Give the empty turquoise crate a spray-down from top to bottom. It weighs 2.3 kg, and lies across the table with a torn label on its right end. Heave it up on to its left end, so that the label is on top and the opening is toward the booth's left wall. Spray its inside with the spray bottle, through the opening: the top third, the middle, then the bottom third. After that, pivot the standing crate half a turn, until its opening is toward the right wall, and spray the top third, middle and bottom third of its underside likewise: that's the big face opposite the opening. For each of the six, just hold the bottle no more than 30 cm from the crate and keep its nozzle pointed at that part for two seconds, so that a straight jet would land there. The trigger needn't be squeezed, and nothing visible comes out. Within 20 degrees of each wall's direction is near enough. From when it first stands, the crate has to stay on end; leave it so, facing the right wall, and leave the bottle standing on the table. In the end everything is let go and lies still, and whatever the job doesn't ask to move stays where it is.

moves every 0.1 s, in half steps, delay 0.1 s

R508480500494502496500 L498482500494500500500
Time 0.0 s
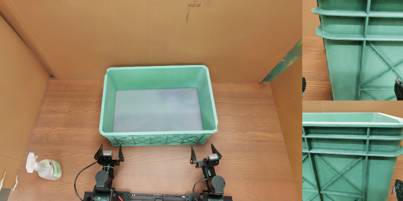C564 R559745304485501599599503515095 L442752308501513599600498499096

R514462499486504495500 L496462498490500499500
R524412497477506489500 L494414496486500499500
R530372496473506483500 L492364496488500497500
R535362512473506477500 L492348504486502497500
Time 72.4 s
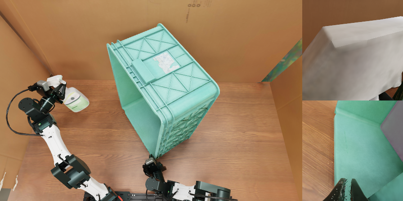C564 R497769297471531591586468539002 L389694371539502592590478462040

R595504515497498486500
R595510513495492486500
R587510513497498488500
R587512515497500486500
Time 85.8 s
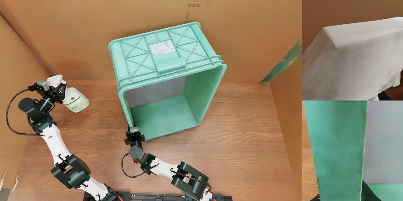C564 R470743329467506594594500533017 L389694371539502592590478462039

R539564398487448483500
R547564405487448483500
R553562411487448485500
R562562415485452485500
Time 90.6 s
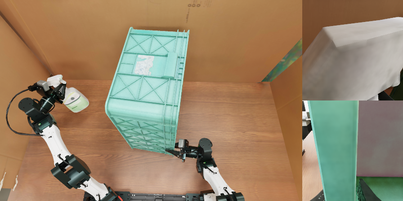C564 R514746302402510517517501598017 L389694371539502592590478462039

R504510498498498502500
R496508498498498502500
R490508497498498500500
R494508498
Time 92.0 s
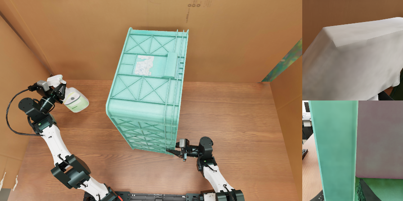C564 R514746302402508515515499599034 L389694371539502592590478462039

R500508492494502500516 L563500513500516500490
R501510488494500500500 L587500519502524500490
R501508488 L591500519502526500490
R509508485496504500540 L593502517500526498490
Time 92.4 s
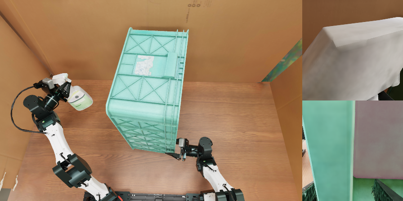C564 R514746303402509516516500599060 L400693375548500588586480453039

R517508485496510500540 L591506515498526496490
R523504487498512500524 L585508515498524494490
R540502490498524500506 L559510509496518494490
R558502491496536500500 L530514504494512494490
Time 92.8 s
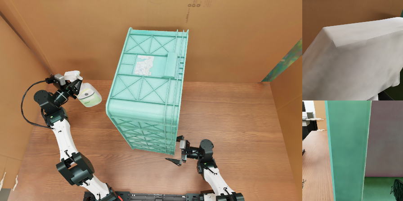C564 R518746301403509524524500597094 L412692377557499582580481444039

R568498496496542500500 L510516501494506494490
R572490504498544500500 L504516502494504494490
R575486512496544500500 L504516502494502494490
R575480516498546500500 L504516502494502496490
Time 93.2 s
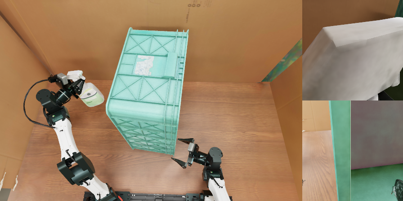C564 R530743302412509546547500588094 L412692377558499581580481443039

R575478518498544500500 L502516502494502496490
R575474522500544500500 L502514502496502496490
R565474519502538500500 L502514502
R553472517502532500500 L502512504
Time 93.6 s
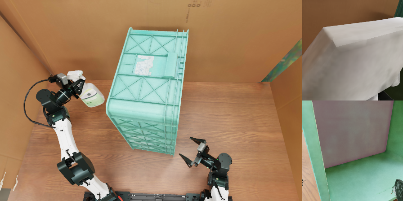C564 R540740305425510565565501576094 L412692377559499581579479443039

R533476510504518500500 L500510502
R518480507504510500500 L500506502
R508484504
R506486502
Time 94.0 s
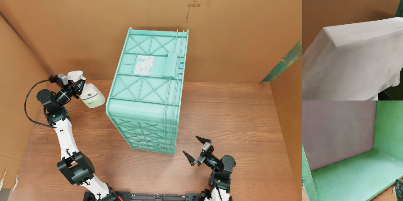C564 R543739306428510569569501572094 L412693377559500581579478443039

R504486502
R504486500
R504488500
R502492500
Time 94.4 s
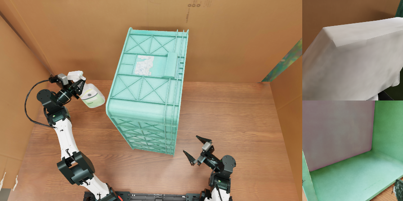C564 R543738306429510570570500572094 L412693377559500581579478443039

hold
hold
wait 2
L498530500500500508490
L498560500501500516490
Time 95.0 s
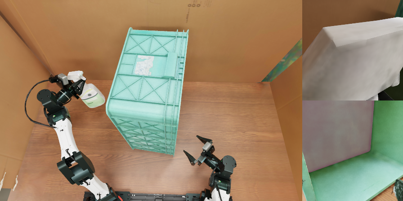C564 R544738306429509570570500571094 L412696377559501581579478443039

L496582500503500524490
L494586498505500528490
L492584498508500532490
L492582498510500532490
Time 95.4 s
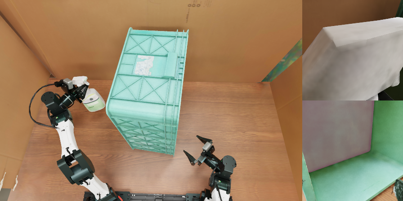C564 R544738306429509570570500571094 L412711377559508580580484443039

L490582499510500534490
L486586499510500534490
L486584499512500535490
L486554499511498527490
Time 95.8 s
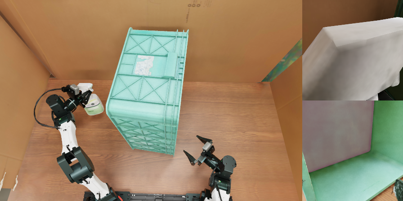C564 R544738306429509570570500571094 L412723377559513580581494441039

L488524497509498520490
L488500497509498514490
L490490497509500510490
L492490496506500508490
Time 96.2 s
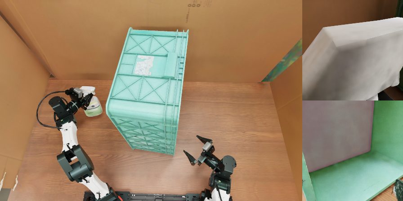C564 R544738306429509570570500571094 L412728377558515580581499442039

L492490496506500508490
L494490496504500506490
L496490496
L496490498
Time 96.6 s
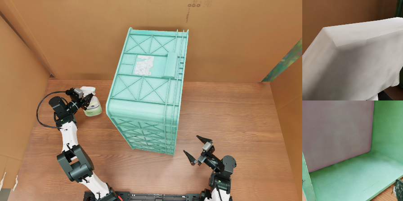C564 R544738306429509570570500571094 L412728377558516580581502441039

L496488498
L496488498
L496488498
L498488498
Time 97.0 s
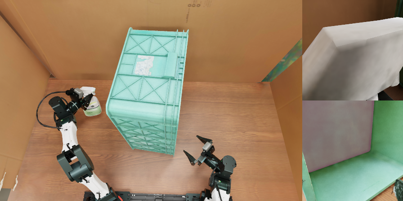C564 R544738306429509570570500571095 L412728377557516580581502442039

L500488500
L502488500
L502488500
L502488500
L502488500
L502488500
L502490500
L502492500
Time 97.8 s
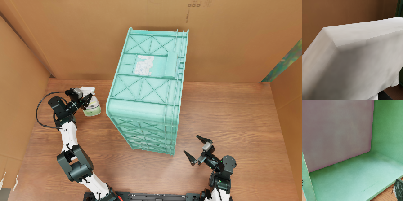C564 R544738306429509570570500571095 L411728377557516580581502442039

L502494498
L492504500503500514490
L480514503503500526490
L468520508508500538490
L459528512515500547490
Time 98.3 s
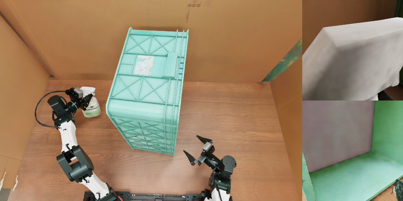C564 R544738306429509570570500571094 L411727376557521579580506440039

L455542516513498547490
L459558518508498542490
L465566518504500536490
L473562515501500524490
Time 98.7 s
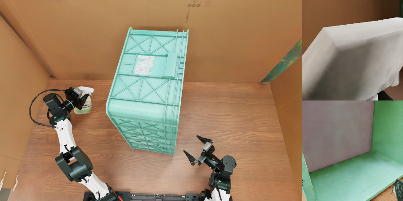C564 R544738306429509570570500571095 L406729377552528581577526442039

L475554513501500522490
L475548511501500520490
L475550513499500520490
L473552513499500522490
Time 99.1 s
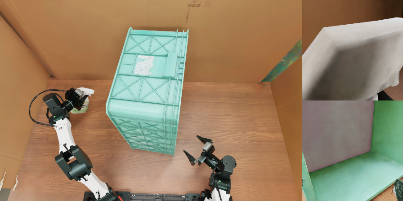C564 R544738306429509570570500571095 L404730377550531581574534442039

L473554513499498520490
L479550511499498516490
L482546509499500510490
L486544509496500506490
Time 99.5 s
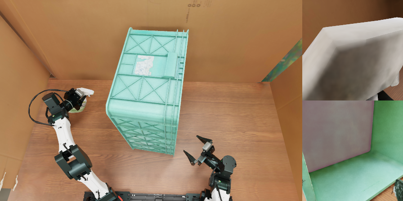C564 R544738306429509570570500571095 L403731378548533582572539442039

L486542509
L486542509
L486542509
L490538507
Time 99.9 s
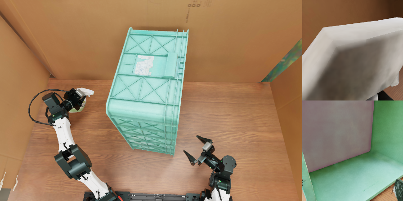C564 R544738306429509570570500571095 L402735379547534581571539442039

L494524504
L498508500
hold
hold
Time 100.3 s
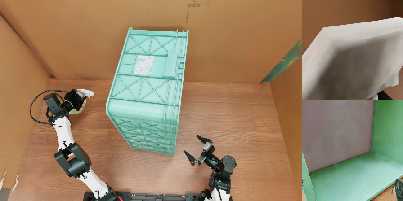C564 R544738306429509570570500571095 L401737379547535581571539442039

hold
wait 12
L496498500499496484490
L488498503498492470490
L486504499494488456490
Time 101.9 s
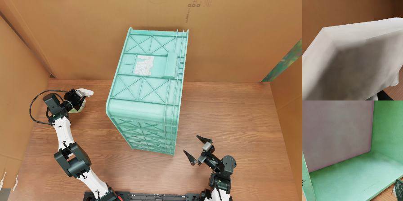C564 R544738306429509570570500571095 L399734380546531583573541445039

L490514495485488447490
L492518494483488441490
L492516496483488439490
L490522499483488439490
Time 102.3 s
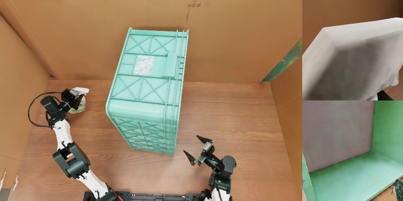C564 R544738306429509570570500571095 L396733381545520587583525451039

L488530499480488435490
L490546499479488441490
L490564501477490445490
L494572500478492457490
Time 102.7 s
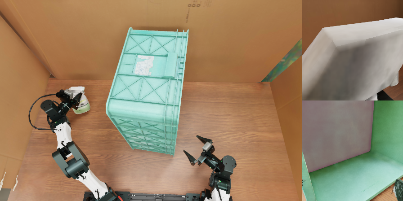C564 R544738306429509570570500571095 L394733380545510589589507454039

L494570502480494469490
L496560500483496479490
L496544500487496485490
L496540500489496489490
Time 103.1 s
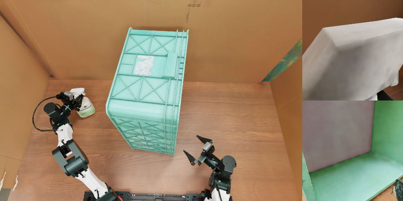C564 R544738306429509570570500571095 L394738380545511589589497455039

L498544500489496489490
L498548500489496489490
L498550502489498489490
L498550502489498489490
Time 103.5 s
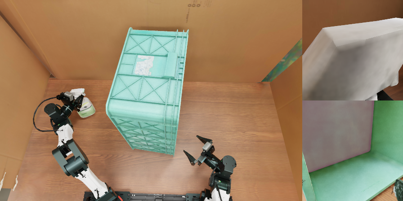C564 R544738306429509570570500571095 L394740380545510589589497455039

L498544500489496491490
L498536500489496491490
L498532500491496490490
L498530500491496490490
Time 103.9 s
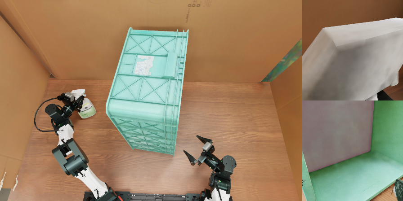C564 R544738306429509570570500571095 L394741380545510589589496455039

L498530500489496491490
L498532500489496491490
L496528500492496492490
L496522502494496494490
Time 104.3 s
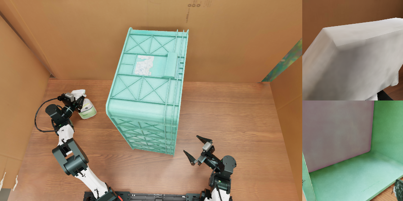C564 R544738306429509570570500571095 L394742380545511589589495455039

L496520502494498494490
L498520502494498494490
L498520502494498496490
L498518502496498496490
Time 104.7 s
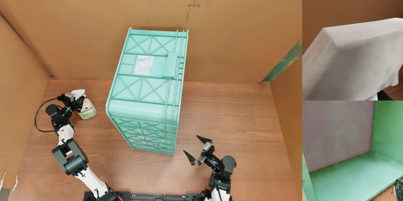C564 R544738306429509570570500571095 L394742380544511589590494456039

L500518500
L500518500
L502518500
L502518500
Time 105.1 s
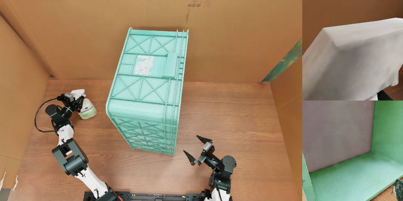C564 R544738306429509570570500571095 L393743380544511589590493457039

L502516500
L502516500
L502516500
L502516500
L500506500496500498540
L498496498496500498540
L498486498498500500540
L496456500506502506519
L494450496508500508514
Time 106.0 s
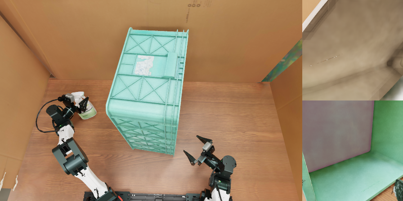C564 R544738306429509570570500571095 L394747380545514588589486457090

L490444495511500509505
L485442483513500509500
L480438471513500509500
L475436447513502511500
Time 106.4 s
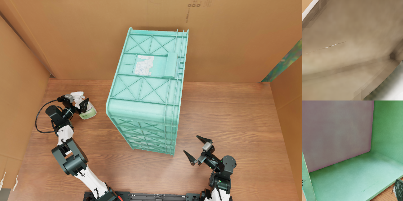C564 R544738306429509570570500571095 L391749378543516589590484459095

L470428427515504511500
L481414443519506515500
L485406445521508519500
L493412446521510517500
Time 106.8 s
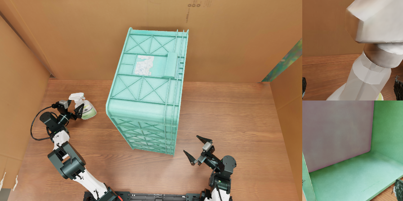C564 R544738306429509570570500571095 L386750370542517589590480462095

L493416444521510517500
L494420458519508517500
L498420464519508519500
L502420468519508519500
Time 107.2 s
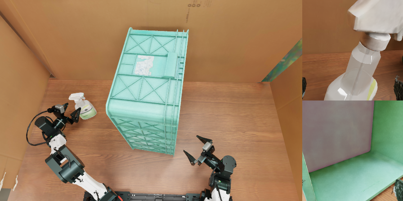C564 R544738306429509570570500571095 L383749364543516589590480461095

L498420466519506519500
L496422468519506519500
L499424472519506517500
L501426474519506517500
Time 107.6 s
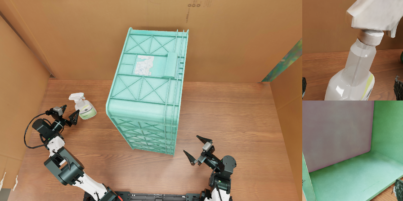C564 R544738306429509570570500571095 L381748360542515589590481461095

L501426474517506517500
L501422474517506519500
L503420478519506519500
L505422484521508521500
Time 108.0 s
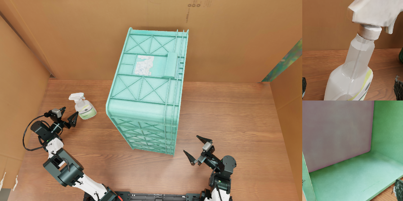C564 R544738306429509570570500571095 L381748357543515589590480460095

L507426488519506519500
L505428490517506519500
L505428490517506519500
L504426492517506519500
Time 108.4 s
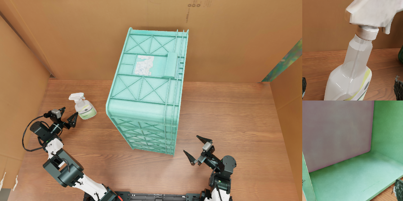C564 R544738306429509570570500571095 L381747357543515589589481460095

L504430494517504517500
L502448498513504511500
L498470500506502508500
L496486502
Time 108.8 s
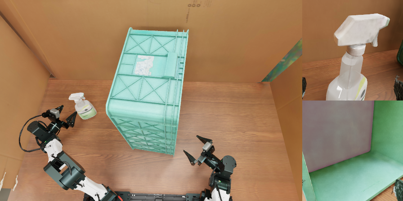C564 R544738306429509570570500571095 L382739356545512589589490456095

L496492502
L496496502
L498498502
hold
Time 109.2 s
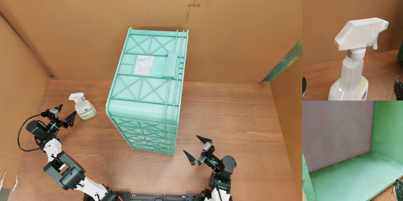C564 R544738306429509570570500571095 L381738356545512589589491456095

hold
hold
hold
hold
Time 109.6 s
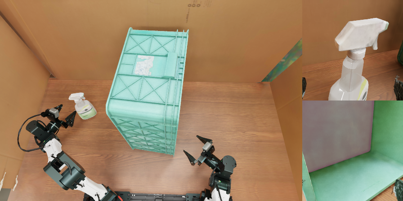C564 R544738306429509570570500571095 L381739356545512589589491456095

hold
hold
hold
hold
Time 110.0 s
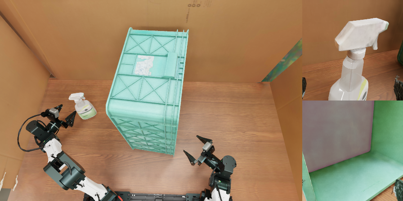C564 R544738306429509570570500571095 L381739356545512589589491456095

hold
hold
hold
hold
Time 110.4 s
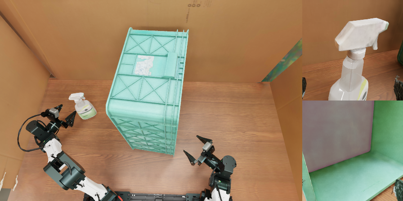C564 R544738306429509570570500571095 L381739356545512589589491456095

done
